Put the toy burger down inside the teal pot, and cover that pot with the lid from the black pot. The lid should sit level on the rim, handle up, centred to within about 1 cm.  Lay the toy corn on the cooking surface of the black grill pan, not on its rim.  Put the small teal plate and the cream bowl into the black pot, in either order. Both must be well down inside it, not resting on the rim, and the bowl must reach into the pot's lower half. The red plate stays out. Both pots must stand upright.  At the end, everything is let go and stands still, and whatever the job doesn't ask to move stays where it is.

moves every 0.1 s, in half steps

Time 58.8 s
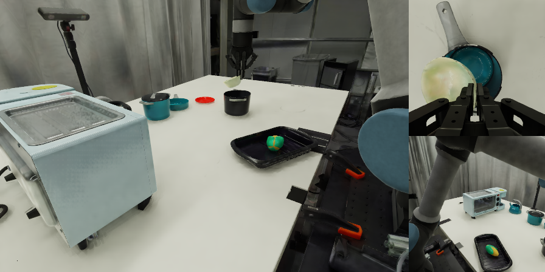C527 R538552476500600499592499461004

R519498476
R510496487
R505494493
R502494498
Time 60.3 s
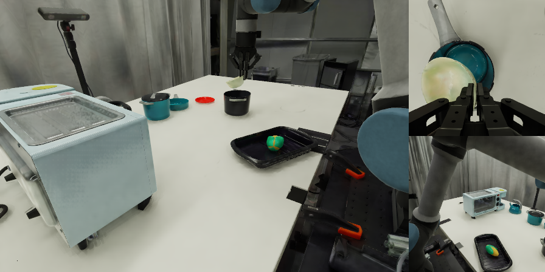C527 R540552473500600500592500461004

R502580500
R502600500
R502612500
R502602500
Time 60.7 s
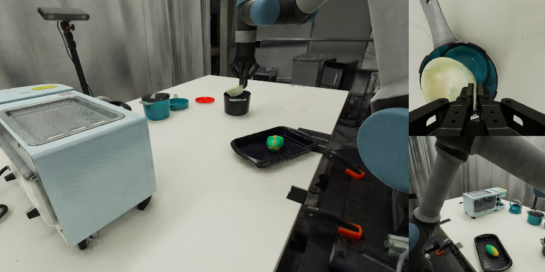C527 R540562474500600500592500461004

R500590500
R500568498
R500552498
R500534498
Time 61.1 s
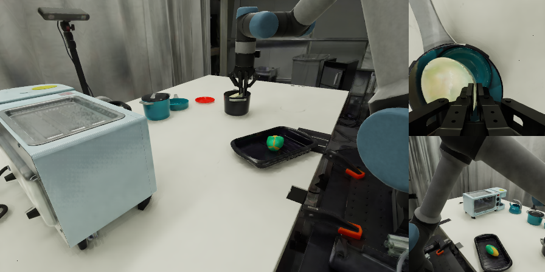C527 R540570474500600500592500461004

R500524498
R500516498
R500512498
R500510498
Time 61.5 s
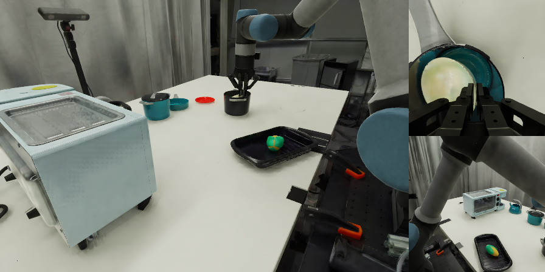C527 R540572474500600500592500461004

R500508498
R500508498
R500506498
hold
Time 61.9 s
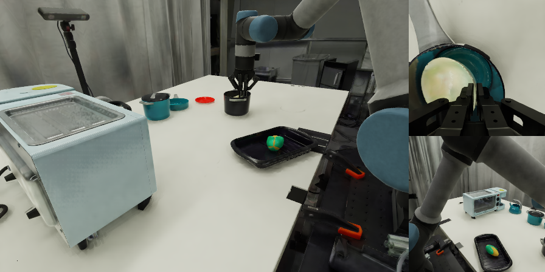C527 R540573473500600500592500461004

hold
hold
hold
hold
R500498502500500500517
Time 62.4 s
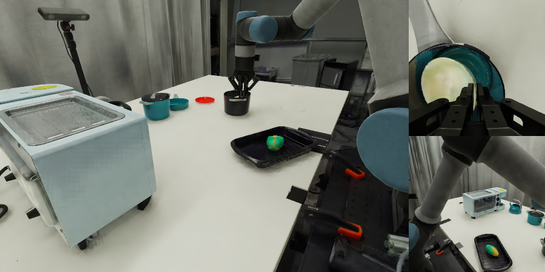C527 R540573473500600499592500461004

R500498502500500500517
R500498502500500500517
R500498502500500500517
R500498502502500500506
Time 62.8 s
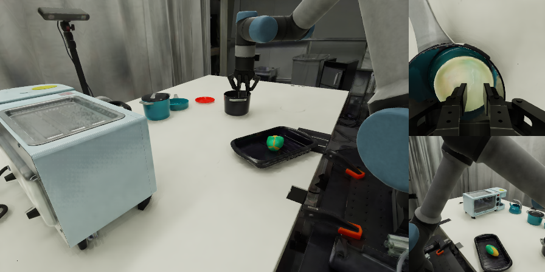C527 R540573473500600499592499461021

hold
hold
hold
hold
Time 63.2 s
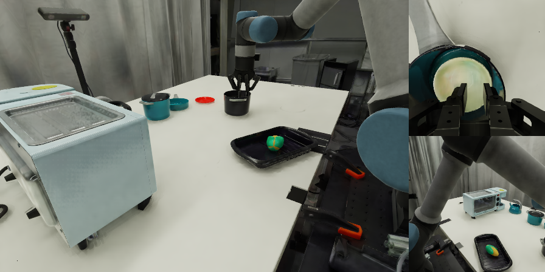C527 R540573474500600500592500461020

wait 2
R500488498
R500476498
R500444498
R500416500
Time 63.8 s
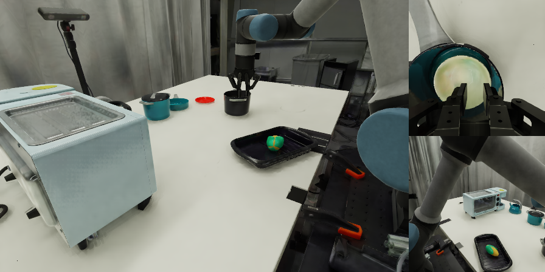C527 R540571473500600500592500461020

R498380502500500500524
R498352502500500500524
R498348502500500500540
R500352502500500500540
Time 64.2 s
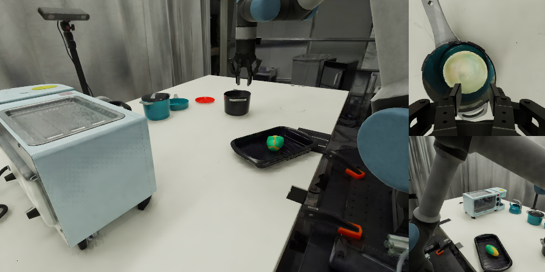C527 R540556473501600500592499461039

R500376502500500500540
R500398502500500500538
R500426502500500502528
R500448502500500502525
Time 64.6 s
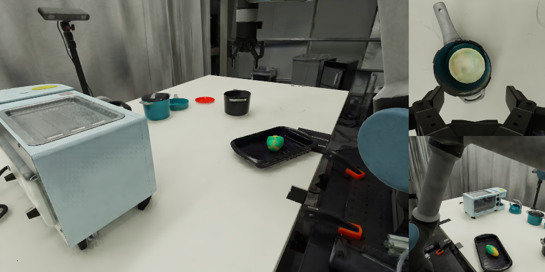C527 R540543473501600499592499461076

R500466502500500502513
R500478502
R500486502
R500490504
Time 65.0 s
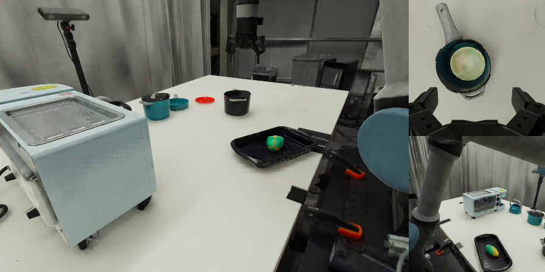C527 R540541473500600499592500461085

R500492504
R500494504
R500496502
hold
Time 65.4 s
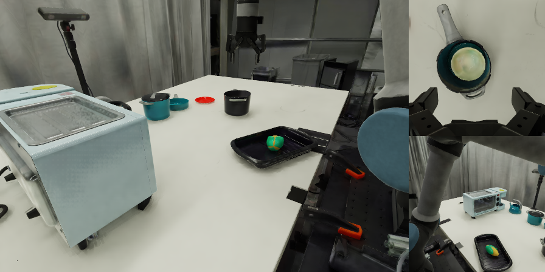C527 R540540473500600500592500461085

hold
hold
hold
hold
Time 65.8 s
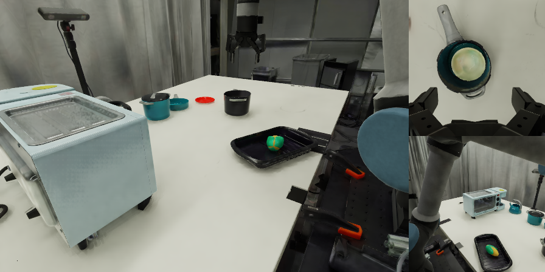C527 R540540473500600500592500461085

hold
hold
hold
hold
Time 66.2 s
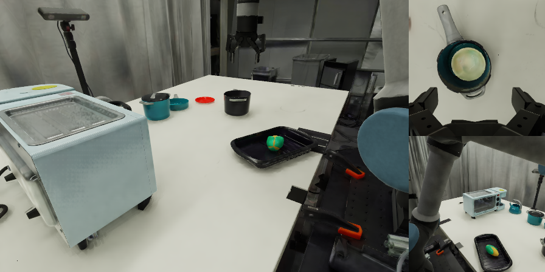C527 R540540473500600500592500461085

hold
hold
hold
hold
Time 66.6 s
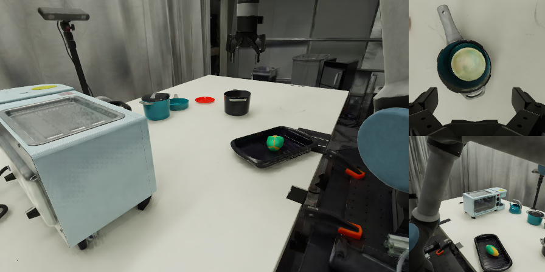C527 R540540473500600500592500461085

done
